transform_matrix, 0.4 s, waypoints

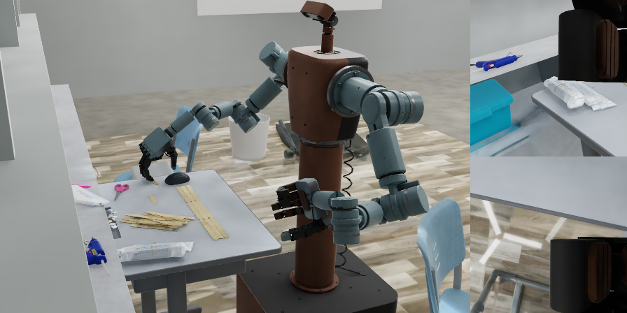R 509 -355 43, -48 -19 -86, -85 34 40, 87, tips -75 -61 117, -97 -157 118, -76 -175 113, -14 -82 62, 5 -92 53. L 358 419 150, 94 -1 -33, -1 -100 0, 147, tips -81 47 121, -118 210 87, -92 222 82, -12 82 61, 8 92 53. Camera 938 1682 849, -32 -88 -34, -94 34 0
right matrix: -0.210 -0.851 -0.481 0.509 -0.923 0.335 -0.191 -0.355 0.324 0.403 -0.856 0.043; gripper: 0.087; thumb: -0.075 -0.061 0.117; index: -0.097 -0.157 0.118; middle: -0.076 -0.175 0.113; ring: -0.014 -0.082 0.062; little: 0.005 -0.092 0.053
left matrix: 0.332 -0.012 0.943 0.358 -0.004 -1.000 -0.012 0.419 0.943 0.000 -0.332 0.150; gripper: 0.147; thumb: -0.081 0.047 0.121; index: -0.118 0.210 0.087; middle: -0.092 0.222 0.082; ring: -0.012 0.082 0.061; little: 0.008 0.092 0.053

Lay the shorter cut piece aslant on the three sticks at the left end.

right matrix: -0.209 -0.853 -0.478 0.511 -0.921 0.336 -0.196 -0.364 0.328 0.400 -0.856 0.043; gripper: 0.090; thumb: -0.075 -0.060 0.117; index: -0.096 -0.157 0.118
